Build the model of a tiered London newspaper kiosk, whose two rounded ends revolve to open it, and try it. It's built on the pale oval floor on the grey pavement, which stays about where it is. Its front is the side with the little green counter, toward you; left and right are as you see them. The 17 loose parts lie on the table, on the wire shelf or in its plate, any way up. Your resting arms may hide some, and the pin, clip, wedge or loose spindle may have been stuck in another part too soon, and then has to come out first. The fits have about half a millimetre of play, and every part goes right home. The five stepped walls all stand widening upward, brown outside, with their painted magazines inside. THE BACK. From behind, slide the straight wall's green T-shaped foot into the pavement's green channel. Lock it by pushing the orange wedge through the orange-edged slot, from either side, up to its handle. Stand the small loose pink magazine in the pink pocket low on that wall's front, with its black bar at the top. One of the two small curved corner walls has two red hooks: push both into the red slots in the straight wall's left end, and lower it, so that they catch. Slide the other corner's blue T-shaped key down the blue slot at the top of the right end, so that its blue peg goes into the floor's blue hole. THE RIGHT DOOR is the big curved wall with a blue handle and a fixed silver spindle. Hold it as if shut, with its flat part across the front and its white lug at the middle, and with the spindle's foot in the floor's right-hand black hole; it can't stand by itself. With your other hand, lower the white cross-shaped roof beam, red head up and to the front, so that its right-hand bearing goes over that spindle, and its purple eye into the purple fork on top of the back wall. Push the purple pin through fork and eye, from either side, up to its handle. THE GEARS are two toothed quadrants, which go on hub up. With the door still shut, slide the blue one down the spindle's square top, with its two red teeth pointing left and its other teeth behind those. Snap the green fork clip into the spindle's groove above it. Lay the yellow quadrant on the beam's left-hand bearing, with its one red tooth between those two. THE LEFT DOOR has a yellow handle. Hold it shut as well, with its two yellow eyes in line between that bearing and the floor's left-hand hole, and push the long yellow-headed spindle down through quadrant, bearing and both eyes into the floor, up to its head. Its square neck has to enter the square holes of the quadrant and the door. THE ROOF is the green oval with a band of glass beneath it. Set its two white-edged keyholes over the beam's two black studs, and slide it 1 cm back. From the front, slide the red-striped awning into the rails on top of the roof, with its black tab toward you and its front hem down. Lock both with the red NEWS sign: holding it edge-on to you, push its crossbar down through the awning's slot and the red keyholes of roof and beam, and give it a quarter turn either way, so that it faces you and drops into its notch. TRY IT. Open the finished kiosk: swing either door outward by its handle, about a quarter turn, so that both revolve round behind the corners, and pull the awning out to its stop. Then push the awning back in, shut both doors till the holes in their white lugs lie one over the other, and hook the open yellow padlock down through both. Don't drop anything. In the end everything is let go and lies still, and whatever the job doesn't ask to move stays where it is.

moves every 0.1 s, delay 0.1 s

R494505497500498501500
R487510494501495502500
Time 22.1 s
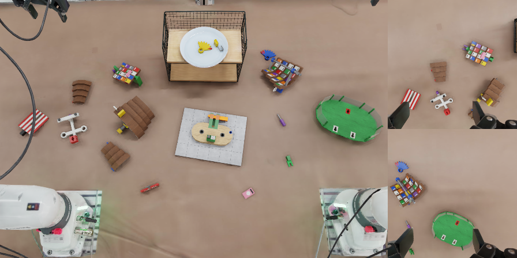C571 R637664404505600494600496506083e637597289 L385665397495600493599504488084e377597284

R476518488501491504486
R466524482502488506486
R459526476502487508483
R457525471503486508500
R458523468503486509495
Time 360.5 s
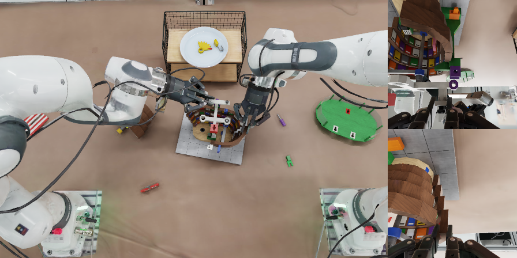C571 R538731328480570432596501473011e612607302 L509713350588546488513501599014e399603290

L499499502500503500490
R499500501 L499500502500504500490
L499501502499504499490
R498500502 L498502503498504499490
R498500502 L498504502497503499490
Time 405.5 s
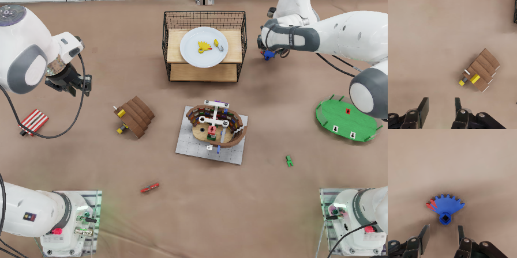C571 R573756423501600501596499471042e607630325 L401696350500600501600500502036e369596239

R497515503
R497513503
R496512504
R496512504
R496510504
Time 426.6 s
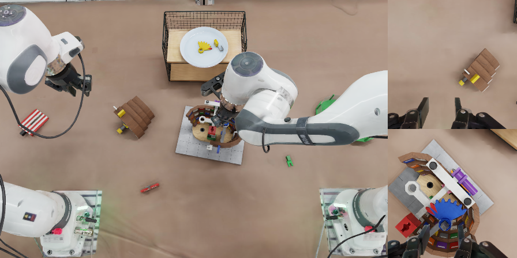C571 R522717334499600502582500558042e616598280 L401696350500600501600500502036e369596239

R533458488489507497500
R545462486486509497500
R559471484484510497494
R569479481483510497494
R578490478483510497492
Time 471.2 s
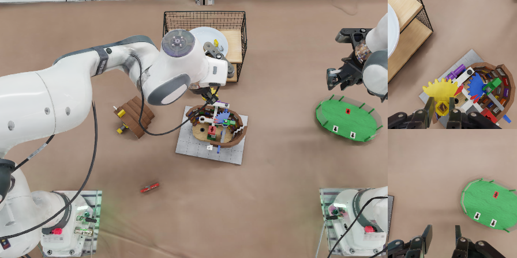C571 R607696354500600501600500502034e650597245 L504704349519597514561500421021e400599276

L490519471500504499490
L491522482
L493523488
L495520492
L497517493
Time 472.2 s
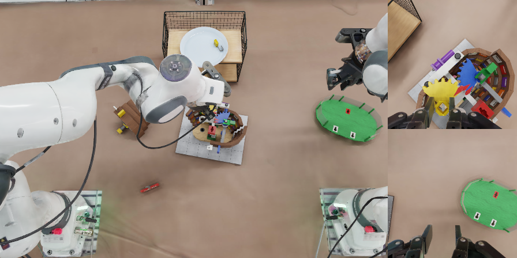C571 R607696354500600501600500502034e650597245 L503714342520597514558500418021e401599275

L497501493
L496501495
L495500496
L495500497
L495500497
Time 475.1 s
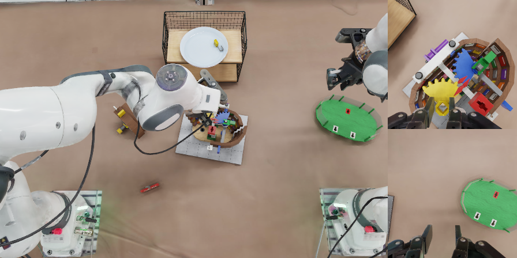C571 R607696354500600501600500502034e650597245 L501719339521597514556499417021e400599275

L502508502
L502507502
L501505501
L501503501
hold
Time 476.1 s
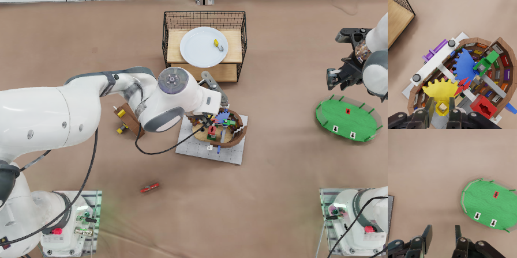C571 R607696354500600500600500502034e650597245 L501721339521597515555501417021e402600276

L500498500
L500498500
L500498500
L500498500
L500498501
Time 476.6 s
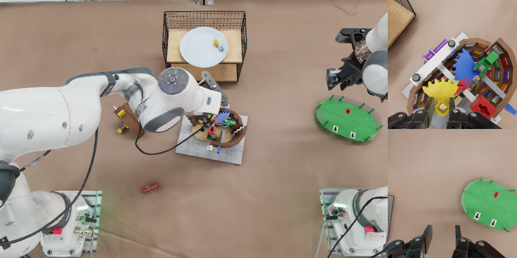C571 R607696354500600500600500502034e650597245 L502721339521597515556501417021e402600276

L499498501
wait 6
L499499498499501501490
L499498498499501503490
L499499498499501503490
hold
hold
hold
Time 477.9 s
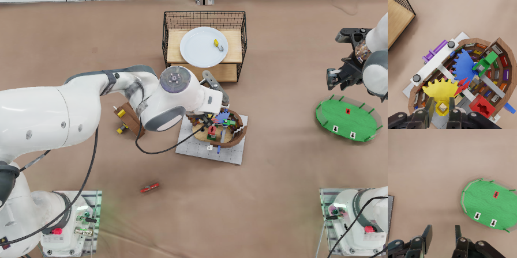C571 R607696354500600500600500502034e650597245 L502720339520597515555501417021e402600276

hold
L499502500
L500503501
L500504501
L501505501
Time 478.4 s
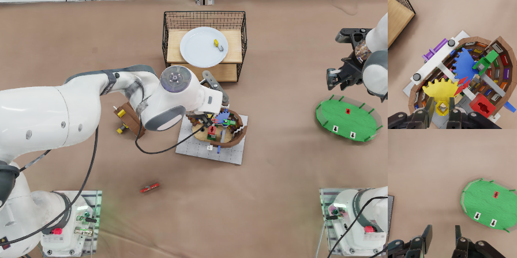C571 R607696354500600500600500502034e650597245 L501720339519597514555501417021e402600276

L501506500
L501507500
L501507500
L501507500
L501507500
L501507500
L501507500
L501506501
L502504501
L502501501
L503499502
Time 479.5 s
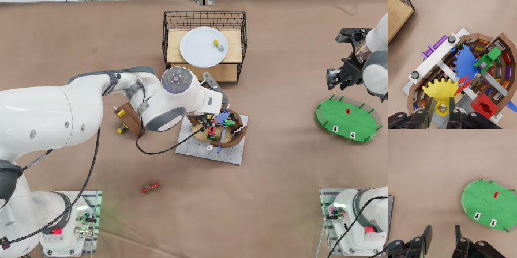C571 R607696354500600501600500502034e650597245 L501722339518597514555501417021e403600276

L503499501
L502499501
hold
hold
L500502500
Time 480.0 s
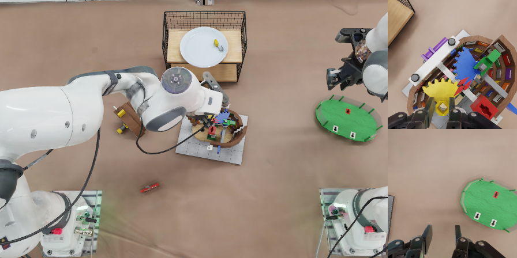C571 R607696354500600501600500502034e650597245 L501722339519597514555501417021e403600276

L500504500
L500506500
L500508500
L500506500
L499505499
L498505499
L498505499
L498505499
L498505499
L498505499
L500500500
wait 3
L500499500
L500498500
L500498500500500500522
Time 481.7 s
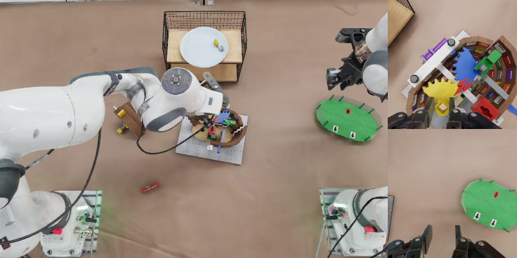C571 R607696354500600501600500502034e650597245 L502723339520597515555501417021e403600277

L499498500500500500522
L499498500500500500522
L500497500500500500515
L500495500
L500494501
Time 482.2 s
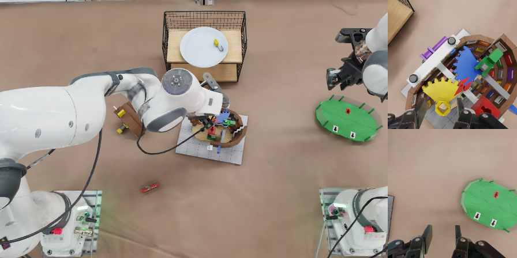C571 R607696354500600501600500502034e650597245 L501724339519597514555501417042e404601277

L500494501
L500494501
L500495500
L499496500
L498497499
L497497499
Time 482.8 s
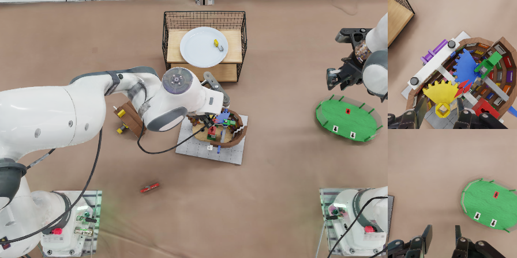C571 R607696354500600501600500502034e650597245 L502723340520597515555501417042e404600277

L497498499
L497498498
L497500498
L497500498
L498501499
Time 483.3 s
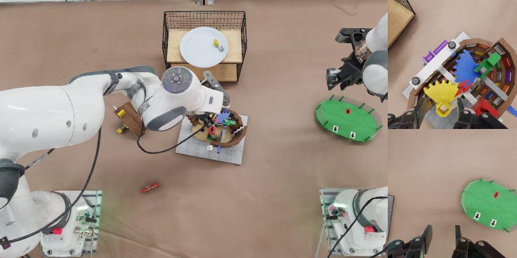C571 R607696354500600501600500502034e650597245 L502722340520597515556501417042e403600277

L498501499
L498501499
hold
hold
hold
hold
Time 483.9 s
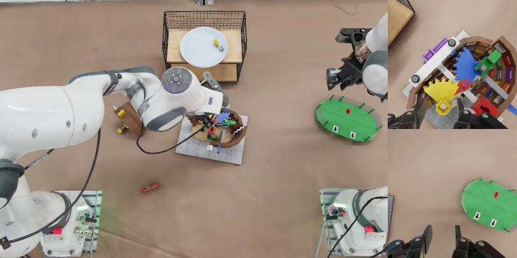C571 R607696354500600501600500502034e650597245 L501722339519597514555501417042e403600277

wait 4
L500497500
L500494500
L498489499
L497484498
L494474495
L491465493
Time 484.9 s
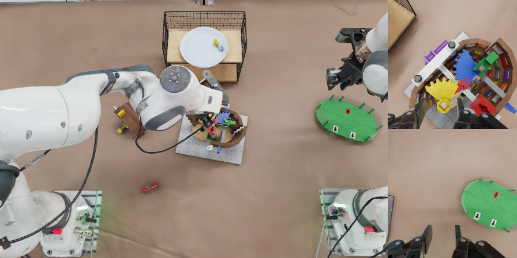C571 R607696354500600501600500502034e650597245 L501718339520597515555502417042e399599275

L488450493499497500500
L486439493498493500500
L464445499494479500505
L445455506491466500505
L428471512489456500506
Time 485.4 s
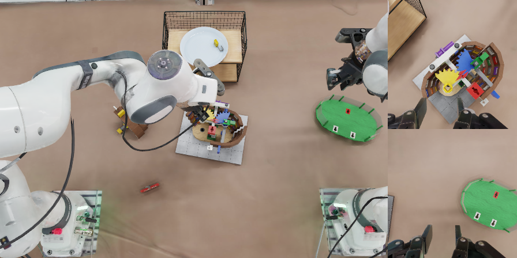C571 R607696354500600501600500502034e650597245 L495701338518597514565499424045e389595269

L418484514489452500500
L414494513489451500500
L415498511489451500500
L416502510490450500500
L418504509491450500500
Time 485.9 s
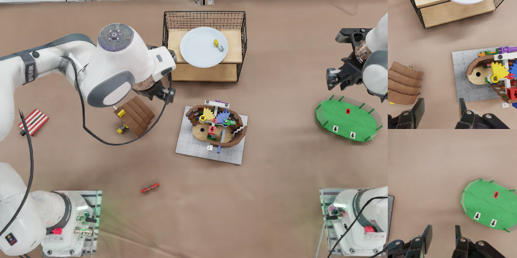C571 R607696354500600501600500502034e650597245 L460696345508599509598493483048e373593260

L421511509492449501500
L423518510493449502500
L431534509494449503500
L439548509494450503500
L457548507496459502500
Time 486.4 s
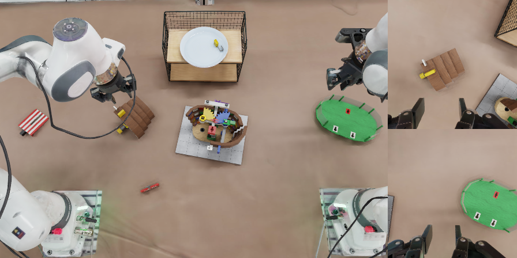C571 R607696354500600501600500502034e650597245 L429705348500600502587499549048e367594254

L473544508498468502500
L490529509499481501500
L500517510499490500500
L506508511500495500500
L507504511
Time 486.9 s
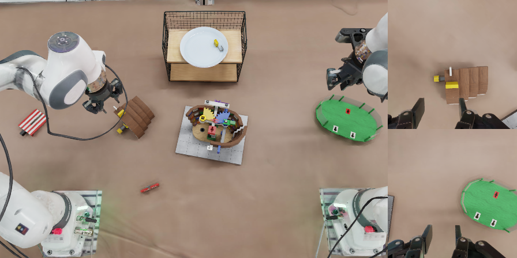C571 R607696354500600501600500502034e650597245 L420715347498600499571502570048e369594255

L507502511
L507502511
L506502510
L505502508
L504501505
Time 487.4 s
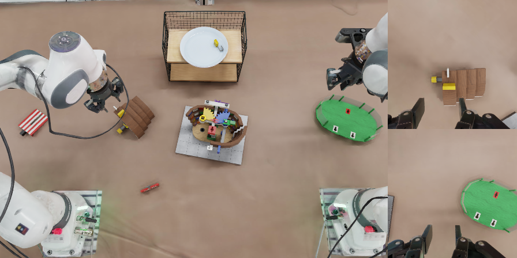C571 R607696354500600501600500502034e650597245 L421716349498600500570501572048e370594256

L503501503
L502500500
L501499498
L501498497
L501498497
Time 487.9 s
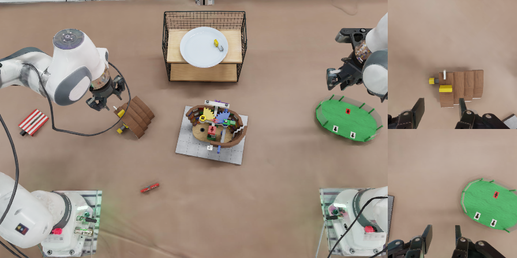C571 R607696354500600501600500502034e650597245 L422716351497600500570502572048e371593259

L501498497
L501498497
L501498497
L500498497
L500498498
L500498498
L500498498
L500498498
L500498498
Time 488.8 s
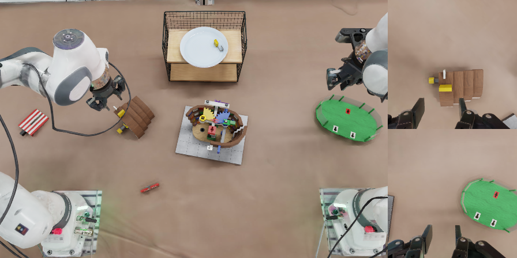C571 R607696354500600501600500502034e650597245 L422716351498600500570502572048e371593259

L500499497
L499500497
L499501497
L499502497
L499502497
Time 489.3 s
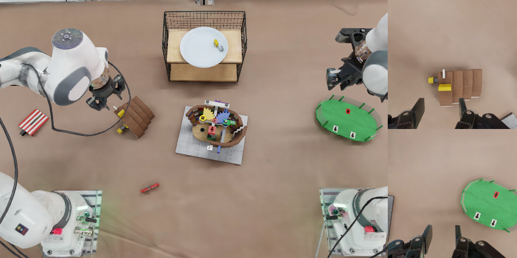C571 R607696354500600501600500502034e650597245 L422716350498600500569501572048e371593258

L499501498
hold
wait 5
L500506500
L500511500
L500521500
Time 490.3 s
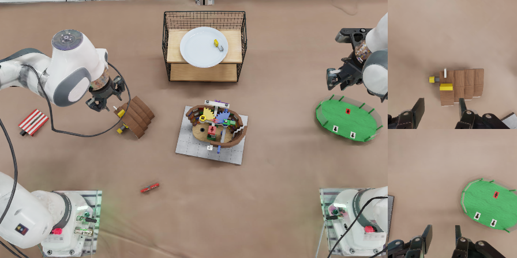C571 R607696354500600501600500502034e650597245 L422716350498600499569502572048e371593258

L501530502
L502536504501501499500
L502539506
L503536508
L503531509
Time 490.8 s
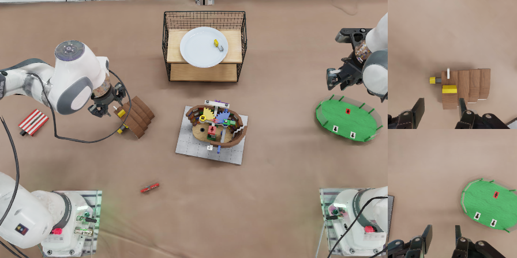C571 R607696354500600501600500502034e650597245 L421725347499600500569501573048e372593260

L503527509
L503524509
L503523508
L503523508
L503523508
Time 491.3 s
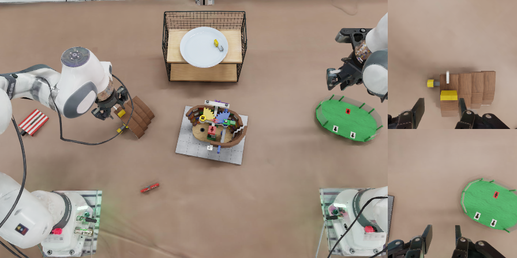C571 R607696354500600501600500502034e650597245 L421731348499600500569501573048e375593265

L502524507
L502523507
L502523507
L502520507
L503517507
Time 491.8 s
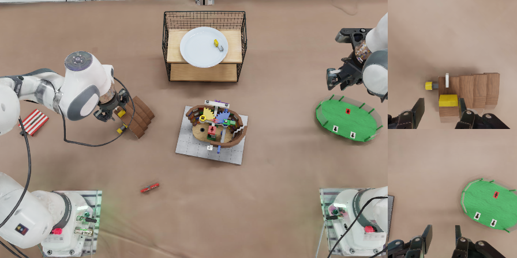C571 R607696354500600501600500502034e650597245 L421735348499600500569501573048e378594268

L503514507
L503511507
L503510507
L503510507
L502509506
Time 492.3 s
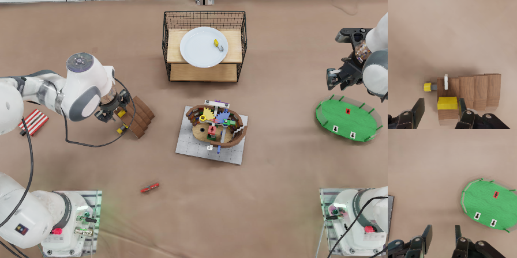C571 R607696354500600500600500502034e650597245 L422737348499600500569501572048e379594270

L502507505
L502504504
L502500504
L501498503
L501497501
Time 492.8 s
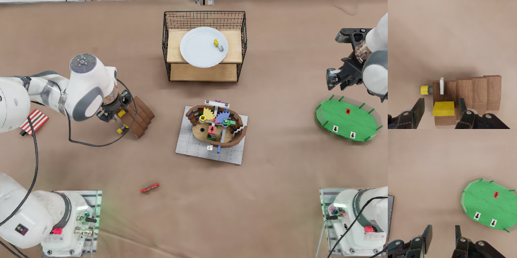C571 R607696354500600500600500502034e650597245 L422740350499600500570501571048e381595273

L500498499
L499499498
L499499498
L499499498
L499499498
L499499498
L499499498
L499499498
L499499498
L499499498
L499499499
L499498499
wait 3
L500498499500500500460
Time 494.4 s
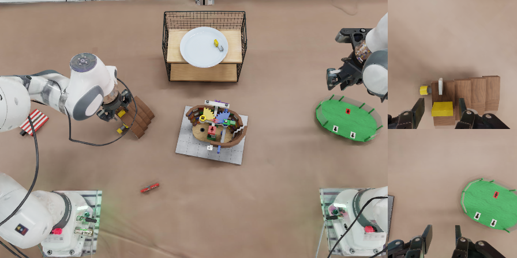C571 R607696354500600500600500502034e650597245 L422740350499600500570501571048e381595273

L500498499500500500460
L500498500500500500460
L500499500500500500468
L500499500501500500472
L500499500501500500472
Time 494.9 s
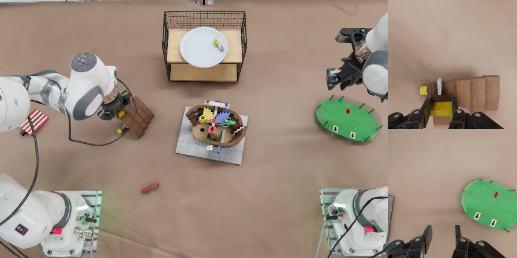C571 R607696354500600500600500502034e650597245 L422739350498600499570502571028e381595273

L500499500501500500472
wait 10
L500494501
L500487501
L503468500501502500490
L506451498502504500490
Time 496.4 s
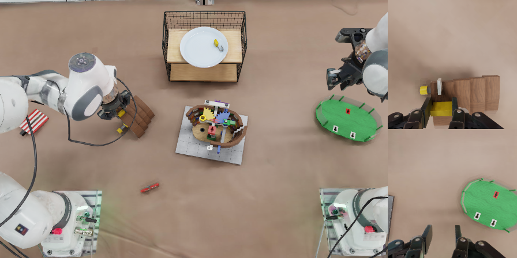C571 R607696354500600500600500502034e650597245 L423737350499600501571500571028e379594269

L520440493506512500490
L533435489511518500490
L544442481514524501490
L550452473515527502490
L541472470515527510490
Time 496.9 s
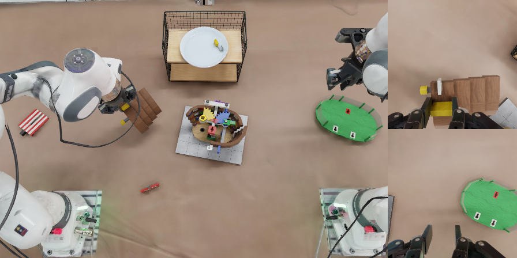C571 R607696354500600500600500502034e650597245 L434718347501599513583491556028e372593256

L530488471516527518490
L522499474516525524490
L519504477517524526490
L518504481517524527490
L519504485517524527490
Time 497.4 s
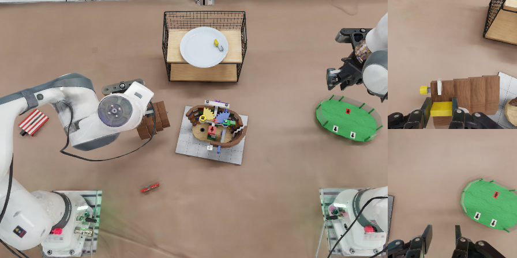C571 R607696354500600500600500502034e650597246 L446712335486590541598507518028e372595246

R486500498500496500500 L520505487517523528490
R472499495500492500500 L522506488516523528490
R448498490500485500500 L525506489515521527490
R429498487500480500500 L528507489514520526490
R417498484499477501500 L530507489513520525490
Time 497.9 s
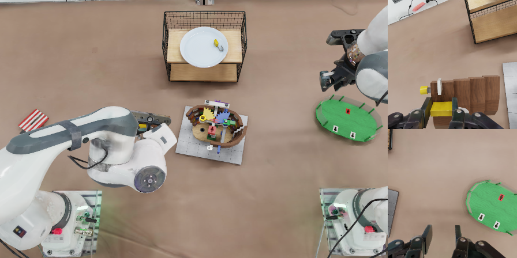C571 R599696352501600501599499512034e650596247 L449712328475571566593538495028e377595245

R412499485499476501500 L531509487513519524490
R413500486499476501500 L531509485512519524490
R413500488499476501500 L531510483512519524490
R413500489499476501505 L531511482512519524490
R412500489499476501500 L530511481513519523490
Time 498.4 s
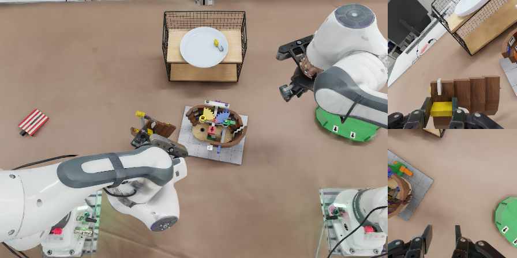C571 R568694344501600501590498543034e644594257 L456712324477546586572567483028e388595252

R411500489499476502505 L530512480513519523490
R411500488499476502500 L530513480513519523490
R410500488498476502500 L529514479513519524490
R410499487498476501500 L528514479513519525490
R411499487498476501500 L528514478513518526490
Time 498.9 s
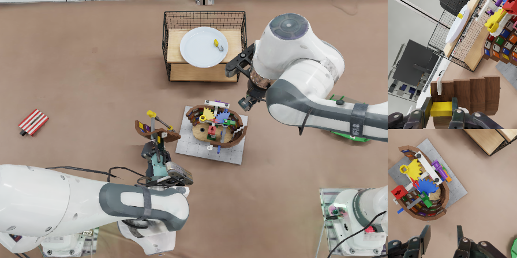C571 R533694338500600502569498572039e628595270 L464712317495519598542589485028e403599264

R412498487499476500500 L527513478513518527490
R413498488499476500500 L526513478514518527490
R413497490500475499500 L524512479515519527490
R412497490500475499500 L519512483513516523490
R411497491500475499500 L514511487511512519490
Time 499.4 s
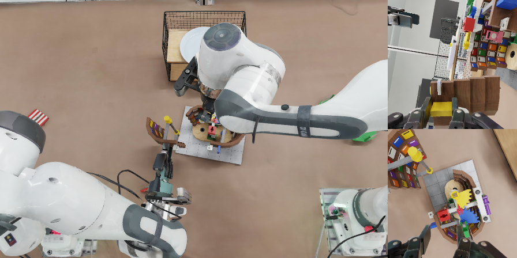C571 R501693330500600501543499591039e609601282 L473714310517502598512599495028e415604269

R424497493500480500500 L508509492507507513490
R437497496500484500500 L505507496504503509490
R460497501500490500500 L504505498503501506490
R478495504500495501500 L503504499502500505490
R490494504 L503504499502500505490
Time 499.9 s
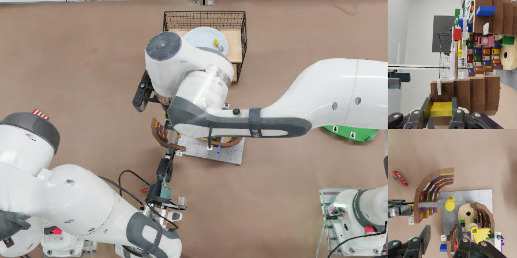C571 R480694327501600500524500597039e594611289 L474715308523500597504600500028e419607270

R496492503 L503505499502500505490
R499492502 L503505499501500504490
R500493502 L502505499
R500495501 L502505499
R501497500 L503502500
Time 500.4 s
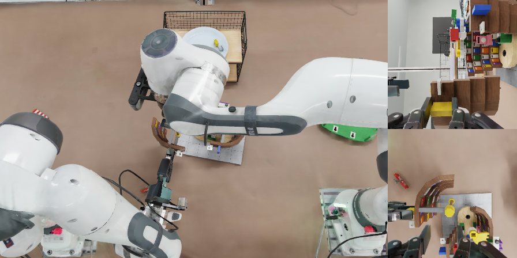C571 R479693328500600500523500597039e592612290 L474716308524499597500600501028e419607270

R501498500 L503501500
R502499500 L502500500
hold
hold
hold
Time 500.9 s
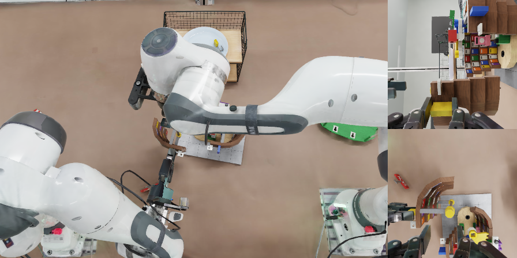C571 R479692328499600500523500597039e592612290 L475716308523499597499600501028e421608271

hold
hold
hold
hold
hold
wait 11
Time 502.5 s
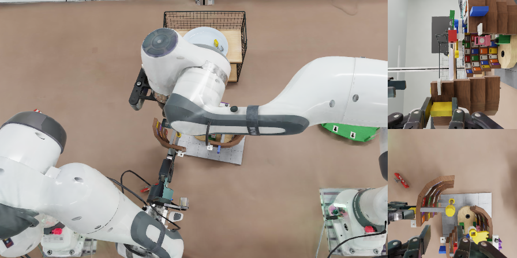C571 R479692328500600500523500597039e593612290 L475716308523499597499600501028e421608271

hold
R499506502
R499511502
R498520503499500500500
R497528504
R496531504
R494532504
R493528504
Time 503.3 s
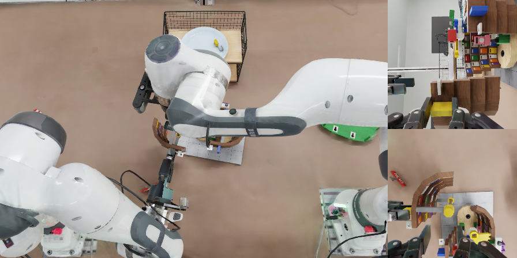C571 R481699328501600500523500597039e593612290 L475717308524499597499600501028e421608271

R492524504
R492521504
R492520503
R492519503
R492519503
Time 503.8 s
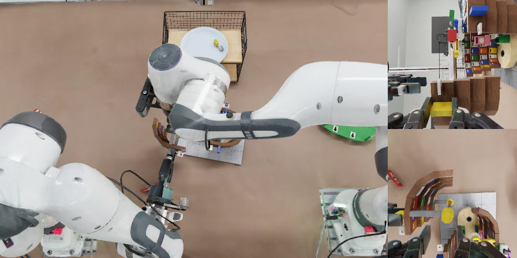C571 R481706328501600500523500597039e592613291 L475717308524499597499600501028e421608271

R492516504
R492514504
R492510504
R491508504
R491507504
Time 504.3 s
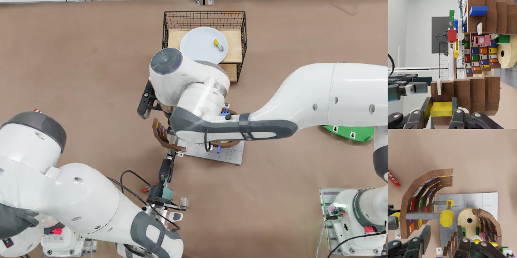C571 R481709328501600500523500597039e591613292 L475717308524499597499600501028e421608271

R491507504
R491507504
R492506504
R493504503
R494501503
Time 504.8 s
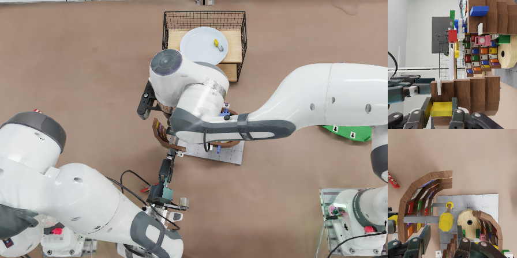C571 R480711328500600500523500597039e591614292 L475716308524499597499600501028e420608271

R495498502
R497497501
R499498500
R501499498
R502500498
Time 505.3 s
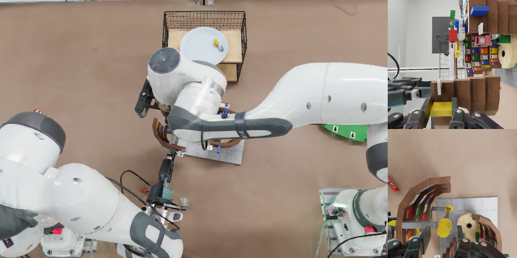C571 R478710329499600500523501597039e590615293 L475716308524499597499600501028e420608271

R502500498
R502500498
R501500498
hold
hold
